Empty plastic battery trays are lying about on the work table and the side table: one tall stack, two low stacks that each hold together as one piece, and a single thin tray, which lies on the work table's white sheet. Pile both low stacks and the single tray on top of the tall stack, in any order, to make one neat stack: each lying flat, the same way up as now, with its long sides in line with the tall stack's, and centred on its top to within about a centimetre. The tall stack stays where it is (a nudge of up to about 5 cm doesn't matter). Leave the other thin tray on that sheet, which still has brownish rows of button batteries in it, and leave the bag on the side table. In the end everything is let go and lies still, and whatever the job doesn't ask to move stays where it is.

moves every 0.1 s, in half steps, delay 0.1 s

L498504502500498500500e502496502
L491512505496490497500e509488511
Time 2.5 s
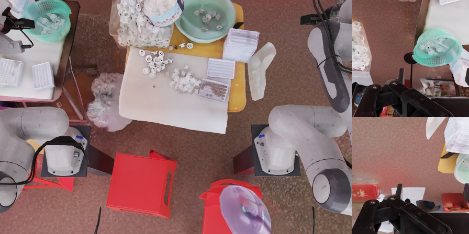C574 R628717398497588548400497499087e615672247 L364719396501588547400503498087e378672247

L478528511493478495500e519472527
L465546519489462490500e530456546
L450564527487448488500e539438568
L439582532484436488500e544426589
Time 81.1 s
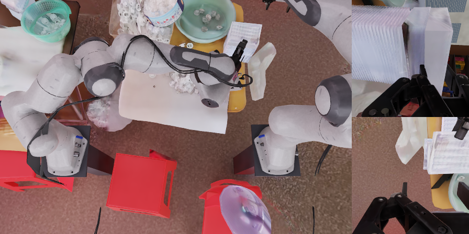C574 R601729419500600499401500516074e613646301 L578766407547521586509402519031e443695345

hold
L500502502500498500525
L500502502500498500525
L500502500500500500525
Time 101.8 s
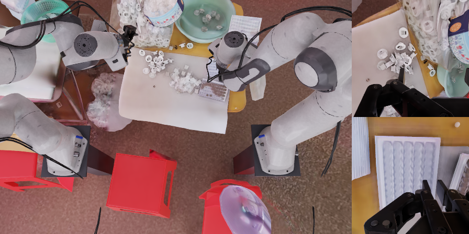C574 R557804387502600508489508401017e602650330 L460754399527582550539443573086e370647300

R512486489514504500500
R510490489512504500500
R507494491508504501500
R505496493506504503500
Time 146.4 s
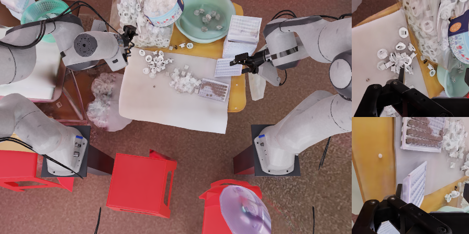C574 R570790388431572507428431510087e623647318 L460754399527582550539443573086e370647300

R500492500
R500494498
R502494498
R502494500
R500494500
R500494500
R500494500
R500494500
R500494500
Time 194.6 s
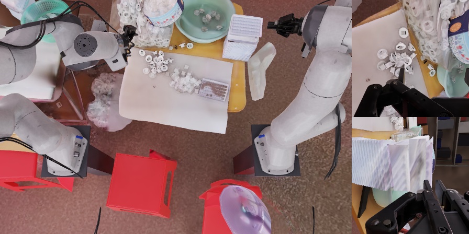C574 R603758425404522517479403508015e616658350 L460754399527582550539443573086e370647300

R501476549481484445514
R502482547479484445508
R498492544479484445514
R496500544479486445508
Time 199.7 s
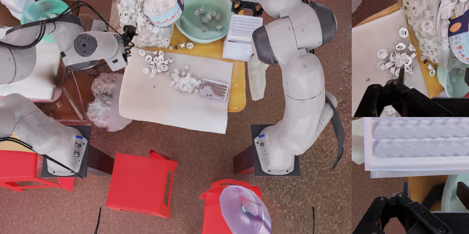C574 R582778441494594467401500517072e584667353 L460754399527582550539443573086e370647300

R501500494
R501498496
R501498496
R501498496
R501498496
R501498496
R501498496
hold
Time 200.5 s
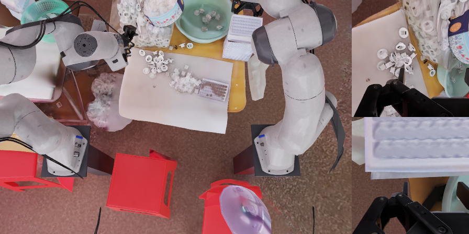C574 R582778441495594466401500516072e584667353 L460754399527582550539443573086e370647300

hold
hold
hold
hold
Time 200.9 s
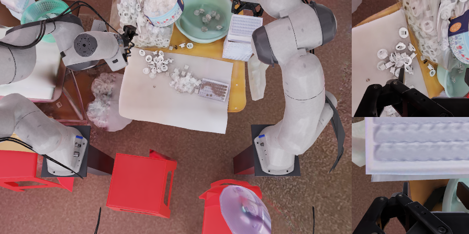C574 R582778440495594465401500516072e584667353 L460754399527582550539443573086e370647300

hold
R501498496
R501498490
R502498484
R501498480
R501500476
R501500476
R503500476
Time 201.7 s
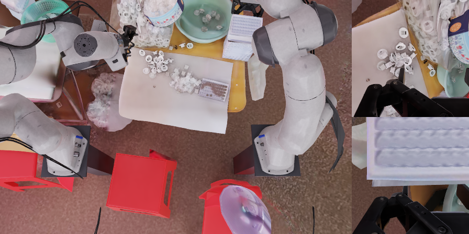C574 R582778438495593465401501515072e585667352 L460754399527582550539443573086e370647300

R505500478
R505500480
R504502482
R504502488506502501500
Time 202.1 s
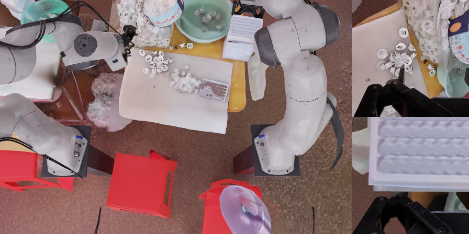C574 R582777435495593463401501515072e585665351 L460754399527582550539443573086e370647300

R503504492506502499500
R503504496506502499500
R502504498506504499500
R502506500506504499500
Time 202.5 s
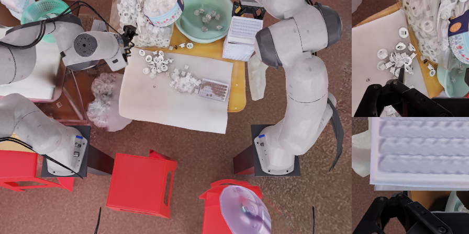C574 R582777434495593463401501515072e586664350 L460754399527582550539443573086e370647300

R502506500506504499500
R504506503506504499500
R504504503506504501500
R504504503506502501500
R502504502506502501500
R502504502506502501500
R502506502506502501500
R502506502506502501500
R504500513506502501500
R507496525506502501500
R509478540506502501500
R509462552506502501500
R509436550504502501506
R510416542502502498506
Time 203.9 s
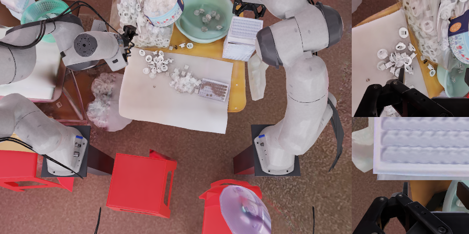C574 R583774437494594465401500515073e586664350 L460754399527582550539443573086e370647300

R510408534500502498508
R506404529
R503408525500502498505
R503414523
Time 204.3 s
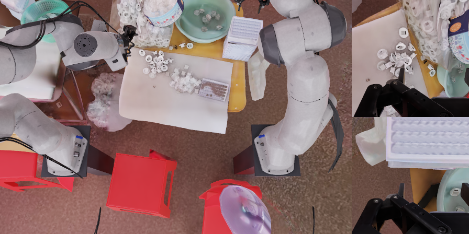C574 R584761442494594465401500515082e588664350 L460754399527582550539443573086e370647300

R504426519
R504434519e515498506
R504444517e515500508
R502450514
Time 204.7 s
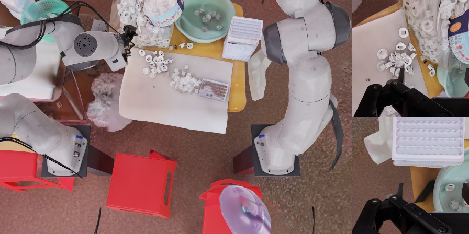C574 R584748444495594466401500515084e590663350 L460754399527582550539443573086e370647300

R498468512
R495484507
R493496505
R493502505
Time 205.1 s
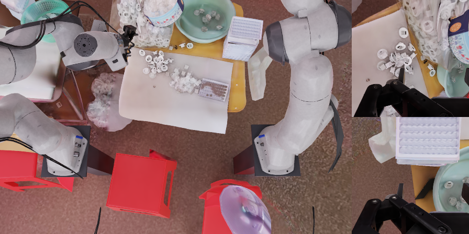C574 R585744445495594466401500515084e592662350 L460754399527582550539443573086e370647300

R493502505
R495502505
R495500505
R495500505
R497500506
R497502504
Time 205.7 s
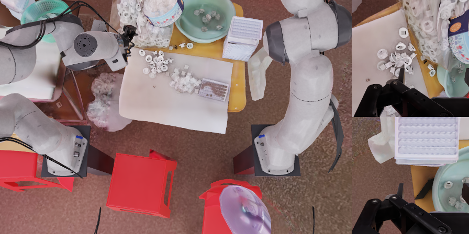C574 R584744445495594466401500516084e592662350 L460754399527582550539443573086e370647300

R497502504
R497502504
R497502504
R497502504
R497502504
R497502504
R497502504
hold
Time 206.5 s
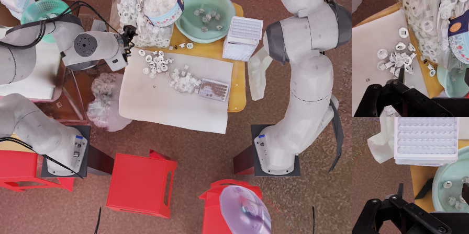C574 R584744445495594466401500516084e592662351 L460754399527582550539443573086e370647300

hold
hold
hold
hold
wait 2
